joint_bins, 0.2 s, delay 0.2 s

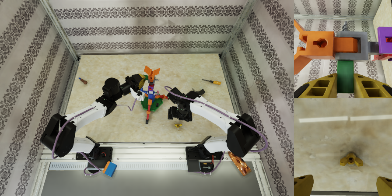R joints 38 76 52 -61 2 43, 177 -171 101, 7 3 -100, -8 -100 -3, 74. L joints -30 77 40 35 21 89, 325 29 280, 59 -80 -4, -4 1 -100, 19. Camera -173 -11 966, 49 2 -87, 0 -100 -2

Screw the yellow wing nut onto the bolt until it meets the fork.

129 129 128 128 129 128 203 128 128 128 128 128 128 0
